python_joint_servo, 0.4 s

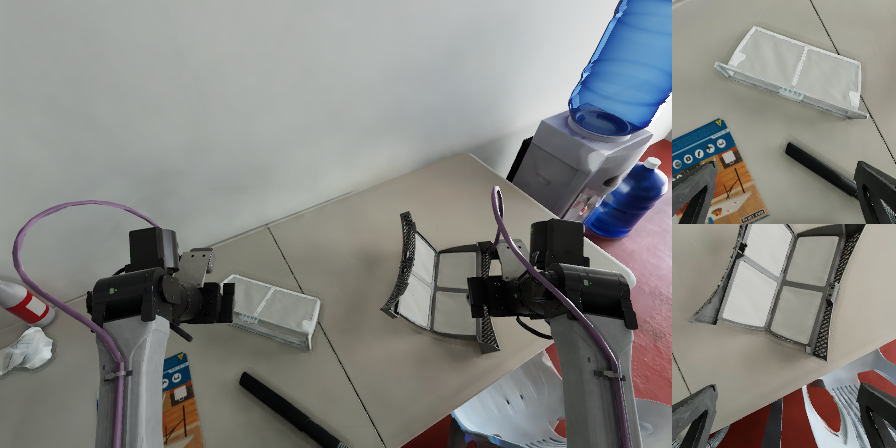R joints -12 75 91 -78 -7 -12, 279 -269 309, 48 2 -88, 3 -100 0, 90. L joints 13 75 90 -80 6 11, 273 277 300, 44 -1 -90, 1 -100 1, 90. Camera -42 17 874, 67 2 -74, 0 -100 -2
right.servo_j([-0.211, 1.301, 1.580, -1.363, -0.120, -0.215])
right.gripper.move(0.090)
left.servo_j([0.230, 1.310, 1.572, -1.390, 0.109, 0.195])
left.gripper.move(0.090)

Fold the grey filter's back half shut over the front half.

right.servo_j([-0.398, 1.457, 1.528, -1.290, -0.300, -0.296])
right.gripper.move(0.073)
left.servo_j([0.113, 1.293, 1.340, -1.101, 0.306, 0.341])
left.gripper.move(0.061)
